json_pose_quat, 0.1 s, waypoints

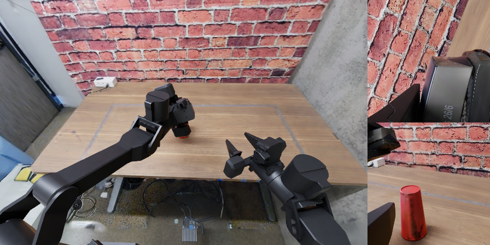R 307 -142 256, 90 44 -7, 44 -90 -3, 68. L 458 38 272, 91 -35 -22, -35 -36 -87, 33. Camera 17 12 637, 69 3 -73, 3 -100 -1
{"right": {"position": [0.307, -0.142, 0.256], "rotation": [0.165, -0.716, -0.152, -0.662], "gripper": 0.068}, "left": {"position": [0.458, 0.038, 0.272], "rotation": [0.224, -0.583, 0.521, -0.582], "gripper": 0.033}}

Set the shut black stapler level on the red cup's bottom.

{"right": {"position": [0.306, -0.143, 0.257], "rotation": [0.158, -0.716, -0.158, -0.661], "gripper": 0.067}, "left": {"position": [0.461, 0.048, 0.260], "rotation": [0.278, -0.551, 0.534, -0.577], "gripper": 0.000}}
